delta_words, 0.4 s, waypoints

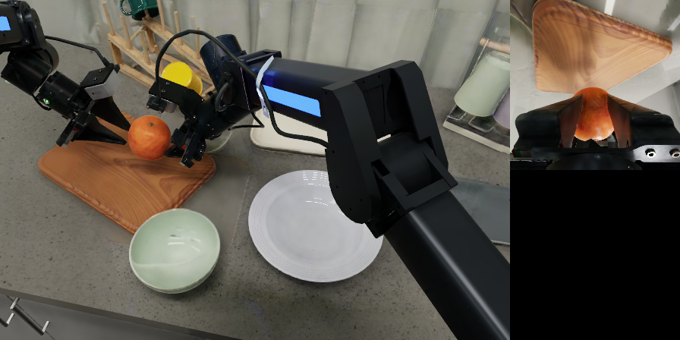R -143 490 495, -70 70 10, -18 -3 -98, 30. L -232 474 512, 73 67 -11, 15 -1 99, 30. Camera 587, 0 74 67, 100 0 0

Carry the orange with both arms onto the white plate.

R right 37 up 7 near 19 tipaway 1 tipleft 1 close 1 L right 43 down 1 near 22 cw 1 close 1
